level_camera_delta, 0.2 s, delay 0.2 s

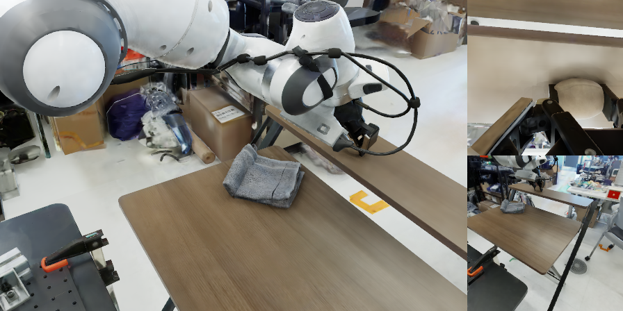R 252 483 764, 36 89 28, -60 -1 80, 46. Camera 625, 0 55 83, 100 0 0

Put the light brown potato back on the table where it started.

R500499498500500500459
